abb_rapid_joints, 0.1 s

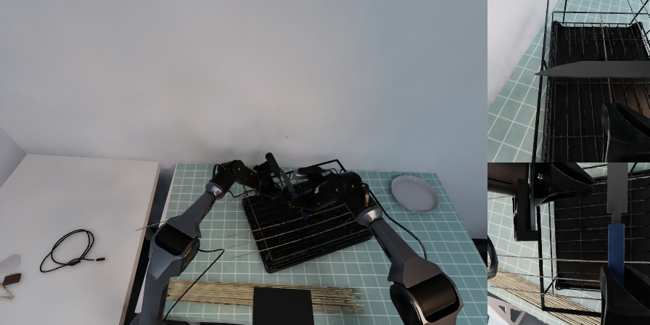R joints 25 99 -91 12 68 3, 357 -105 222, 22 30 -93, 31 -92 -22, 15. L joints -23 121 -111 -39 55 60, 446 -34 185, 23 -67 -70, -94 -33 1, 2. Camera -50 53 925, 63 4 -77, 6 -100 0
T_ROB_R: MoveAbsJ [25.1,98.7,-90.8,12.5,67.9,3.2], vmax, fine, tool0;
T_ROB_R: g_MoveTo 14.8;
T_ROB_L: MoveAbsJ [-23.4,120.8,-111.2,-38.9,54.5,59.9], vmax, fine, tool0;
T_ROB_L: g_MoveTo 2.0;

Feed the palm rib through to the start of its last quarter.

T_ROB_R: MoveAbsJ [25.4,98.8,-88.9,12.6,65.8,3.3], vmax, fine, tool0;
T_ROB_R: g_MoveTo 0.0;
T_ROB_L: g_MoveTo 0.0;
